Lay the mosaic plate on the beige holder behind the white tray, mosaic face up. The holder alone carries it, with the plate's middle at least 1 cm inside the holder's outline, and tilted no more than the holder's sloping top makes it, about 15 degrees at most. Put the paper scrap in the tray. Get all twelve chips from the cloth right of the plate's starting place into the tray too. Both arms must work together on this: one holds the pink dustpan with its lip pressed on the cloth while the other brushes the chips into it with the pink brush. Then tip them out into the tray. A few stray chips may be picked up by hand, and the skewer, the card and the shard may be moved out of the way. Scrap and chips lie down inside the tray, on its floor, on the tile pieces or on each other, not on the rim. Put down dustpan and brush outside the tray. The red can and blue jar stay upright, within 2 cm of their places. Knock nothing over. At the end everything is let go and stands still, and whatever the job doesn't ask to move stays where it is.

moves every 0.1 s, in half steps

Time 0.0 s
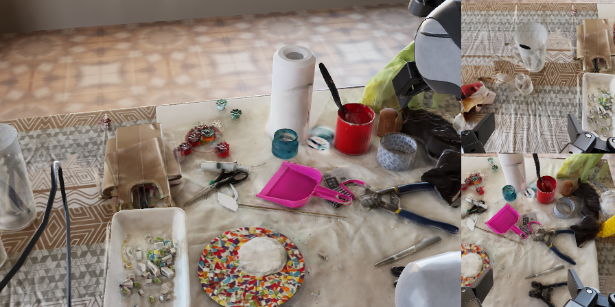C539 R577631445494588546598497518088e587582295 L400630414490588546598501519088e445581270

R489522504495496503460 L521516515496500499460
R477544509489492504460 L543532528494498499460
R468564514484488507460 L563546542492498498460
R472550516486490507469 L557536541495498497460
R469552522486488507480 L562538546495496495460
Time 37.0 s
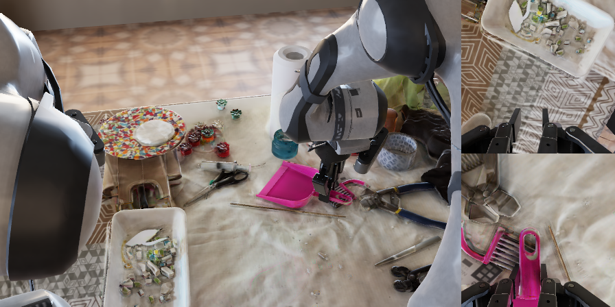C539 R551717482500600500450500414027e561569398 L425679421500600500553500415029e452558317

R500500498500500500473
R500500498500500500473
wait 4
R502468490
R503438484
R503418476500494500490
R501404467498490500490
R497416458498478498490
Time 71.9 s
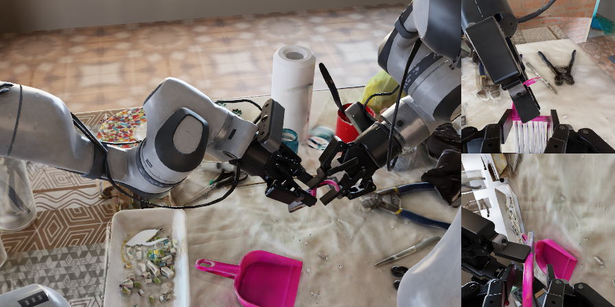C539 R539690455422553466559580491042e577567397 L539691455581557488485500401050e395617400

R474514496505504505500
R474514496505504505500
R478512497505502505500 L498504502
R482508498505502505500 L496504501
R485506501505502505500 L496504499
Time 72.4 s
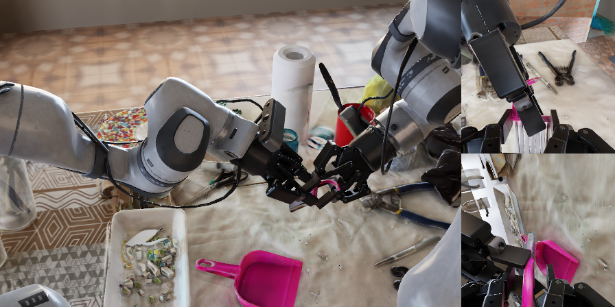C539 R536692454423553466559580491042e576567398 L540691455581557488485500401050e396617400

R489504502505504507500 L498504500
R489504502505504507500 L498504500
R489504502505504507500 L498502500
R493504503505502505500
R496504501
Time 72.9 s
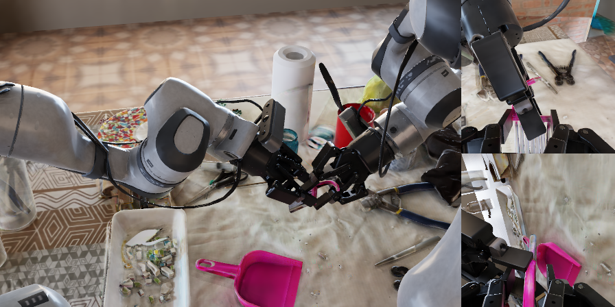C539 R535692454421552468557581492042e576567398 L540691455581557488485500401050e396617400

hold
hold
hold
hold
hold
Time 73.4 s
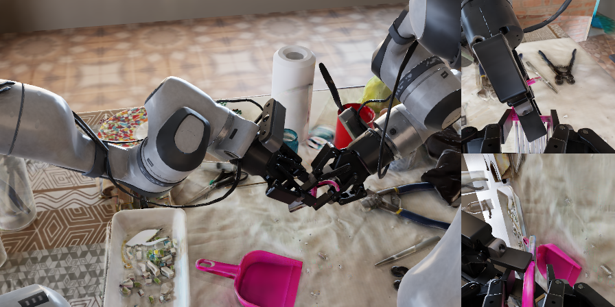C539 R535693454421552468557582492042e576567398 L539691456581558488485500401050e396616400

hold
hold
hold
hold
R500498500500500500460
R500498500500500500460
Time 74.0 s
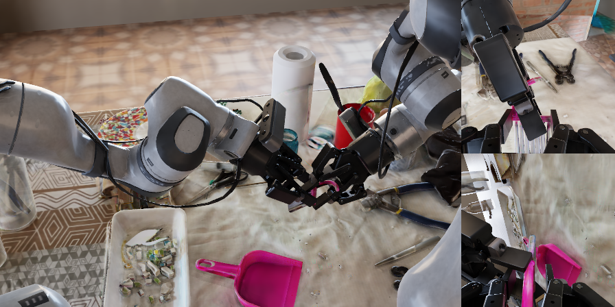C539 R535693454421552468557582492034e576567398 L539691456581558488486500401050e396616400

R500498500500500500461
R500498500500500500471
R500498500500500500481
R500496500500500500489
R500496500500500500489
R500496500500500500489
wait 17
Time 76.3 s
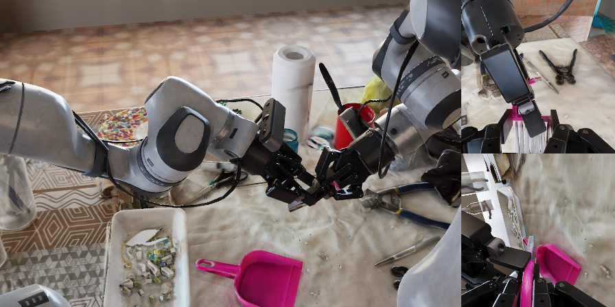C539 R535693454421552469557582492011e576567398 L539691456581558488486500401050e396616400

L499502496500500498514
L499502496500500498514
L499502496500500500514
L498502500500500500509
R499504496 L497500505
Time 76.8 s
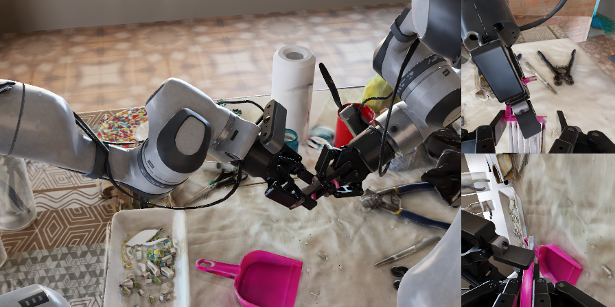C539 R535691454421552469557582493011e576566397 L540691455581558488486500401064e396616400

R499508496 L496500507
R501508496 L496500507
R501508496 L496500507
R501508496 L496498507
R501508496 L498496508
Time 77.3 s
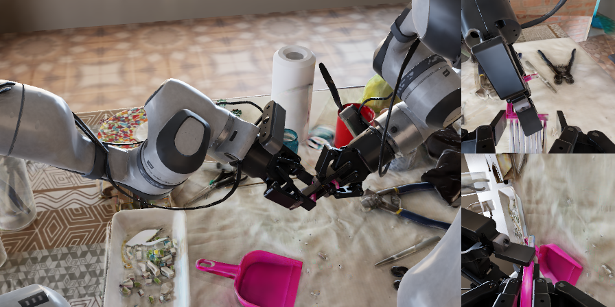C539 R535692454420552469557582492011e576566397 L539692455581558488486499401064e396616400

R500508498 L499496506
R500506500 L482482508
R500506502 L463468510
R500506502 L442466502
R500506502 L425470488
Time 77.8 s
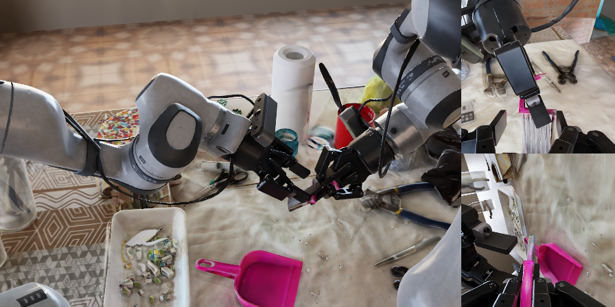C539 R535692453421552469557582492011e576566397 L535688458582557490488500401064e392615398

R502504502 L416492461499508504500
R501502504 L414512443501512506500
R501502504 L422522436503514507500
R504502501501500488490 L423528430504514509500
R507504495501500476490 L423530430506514510500
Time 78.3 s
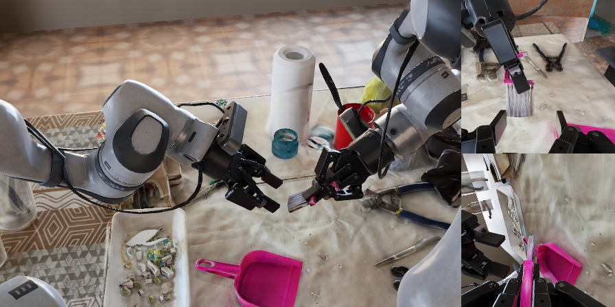C539 R535693453421553468558581491011e576566397 L521690450581557487486498401064e381614390

R510506492501500467490 L425530433506514510500
R511500486504498462490 L418534433508514512500
R512494480505500460490 L416538433508514512500
R513490476506500460490 L418538435508512512500
R514490472506502460490 L418540435508514512500
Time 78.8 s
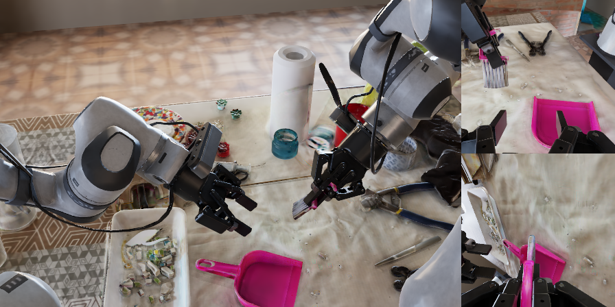C539 R536695453436569467575566492011e574563391 L508696440579559484483497402064e372613381

R515492470507502459490 L418542435508514512500
R514494472506502460490 L421540438508514512500
R515494470505502456490 L437548450508512510500
R517496471506502454490 L453552461508512510500
R514494474506502462490 L471546473507512508500
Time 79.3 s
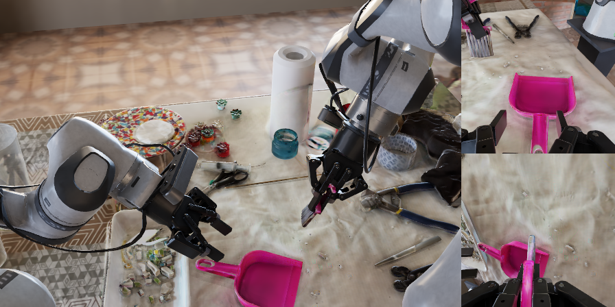C539 R539696450456584467590544493011e573560383 L497704432577561482480497402064e367611373

R514494474506502460490 L483538482507510506500
R518496473507500457490 L486534487507510506500
R522498472507500448490 L492528490507510506500
R519498469507500446490 L494524490507508504500
R513496476508500463490 L499516494509508504500
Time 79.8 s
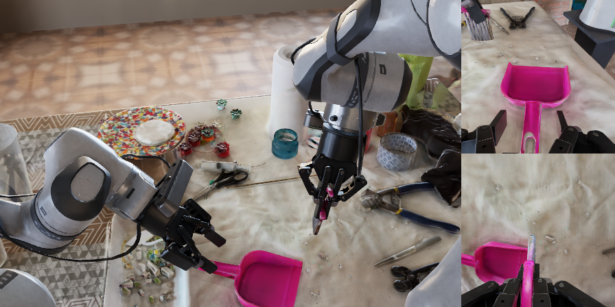C539 R541697446483593467599516495011e572558378 L494708430576562481479496402064e366612373

R513496478510502465490 L501510496509508504500
R516498481508502465490 L502508498509508504500
R518498481507500467490 L504506499507508504500
R514498481508500465490 L504506499507508504500
R515498477506500462490 L504506499507508504500
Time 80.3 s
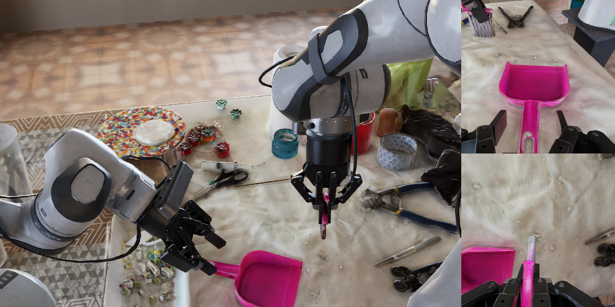C539 R543698444505595470600494495011e571558376 L494709429576563481478497403064e367612373

R515496477506500464490 L502506500507506504500
R512496480503500476490 L500506502505504503500
R509494486501500486490 L497504505
R513494488499500494490 L495504505
R512494490 L497502505
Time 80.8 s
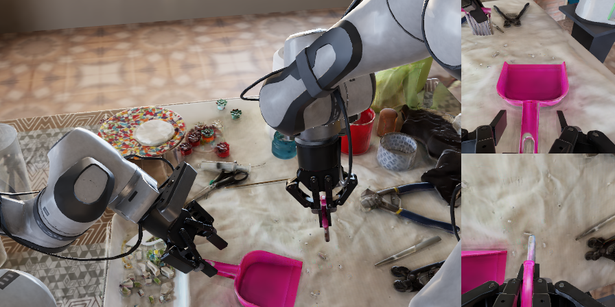C539 R543698443515595472598482494011e570558376 L494710429574564481475500403064e368611374

R512496490 L497500503
R512496492
R510496492
R508496493
R505496495
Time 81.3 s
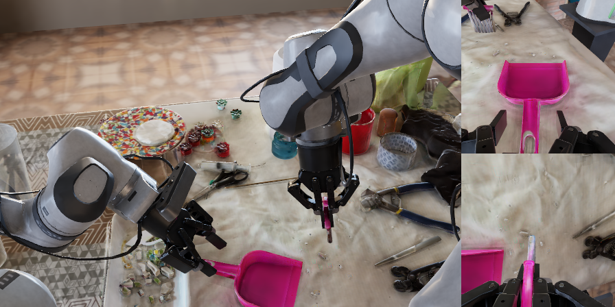C539 R544698442517594471598481494011e570558376 L494710429574565481475500403064e368611374

R503494497
R500494498
R500496498
hold
hold
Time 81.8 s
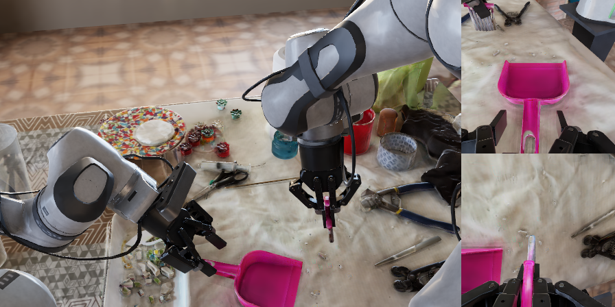C539 R545697441517594472598481494011e570557375 L494710429574565481475500403064e368611374

hold
hold
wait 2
R528498510 L502500500498500498460
R555494520 L502500500498500498460
R575492524 L502500500498500498462
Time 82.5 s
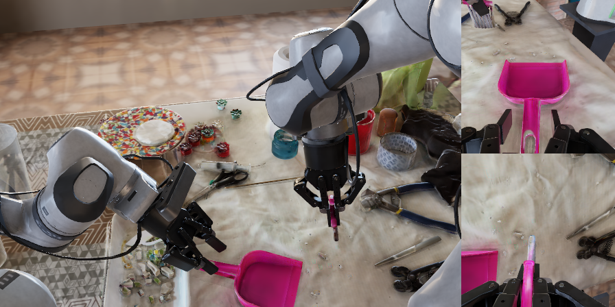C539 R549697443517594472598480493011e571557375 L494710430574565481475500403047e368610374

R588490527 L523492505502504509472
R592488528 L545486510506508520481
R587488525 L560482515509510526490
R587486525 L567482521510512537500
R586486527 L564486524513512544500
